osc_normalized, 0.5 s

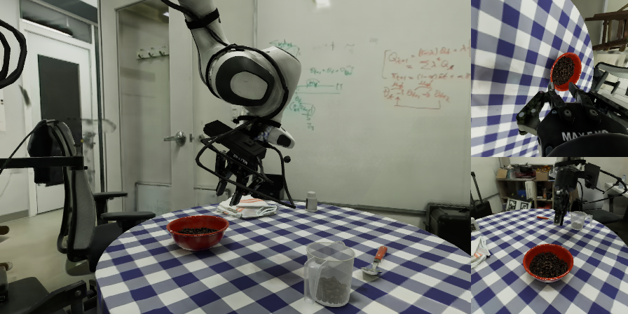R 533 64 143, -4 45 -89, -8 89 45, 41. Camera 40 -391 294, 75 65 -8, 66 -76 0

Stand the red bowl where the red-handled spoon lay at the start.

done
